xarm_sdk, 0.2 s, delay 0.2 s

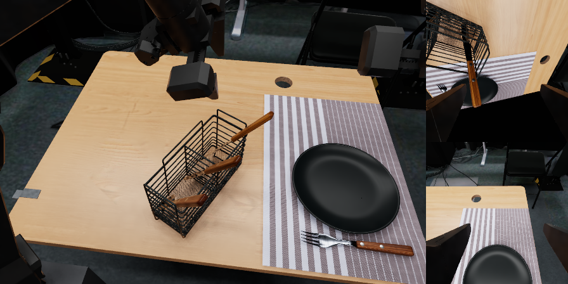R 350 -277 272, 76 2 -65, 1 -100 -2, 86. L 338 12 236, 23 -36 -90, 97 -1 24, 86. Camera -62 -27 550, 62 7 -78, 11 -99 0
right.set_servo_cartesian([350.2, -276.6, 272.2, -178.1, -49.7, -0.8])
right.set_gripper_position(849)
left.set_servo_cartesian([337.9, 11.9, 235.7, 164.9, 20.4, 84.2])
left.set_gripper_position(850)

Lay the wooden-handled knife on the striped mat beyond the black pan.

left.set_servo_cartesian([293.2, -56.6, 211.0, 177.5, 19.7, 89.8])
